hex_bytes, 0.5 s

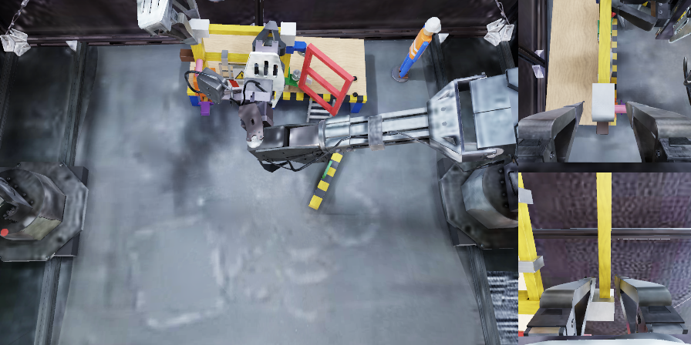R 23 550 439, 5 4 100, 1 -100 3, 21. L -111 547 446, 49 87 -2, -3 -1 -100, 43. Camera 787, 0 95 31, 100 0 0

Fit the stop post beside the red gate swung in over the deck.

7BB84B6808517E9804AB086082766D826810879496
